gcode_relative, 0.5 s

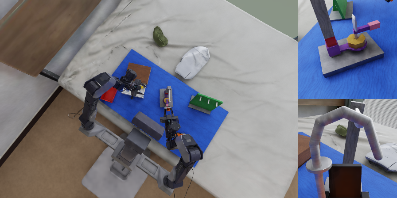R 350 -72 170, 74 48 -46, 60 -79 13, 37. L 375 152 136, 27 -69 -67, -96 -27 -11, 51. Camera 208 -14 1204, 13 9 -99, 55 -83 -1

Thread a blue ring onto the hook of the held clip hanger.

T1 G91 G1 X-9.3 Y36.5 Z40.7 A-24.3 B-18.7 C19.6 S0.0
T2 G91 G1 X-16.2 Y68.1 Z-38.8 A5.2 B6.0 C-14.7 S51.9
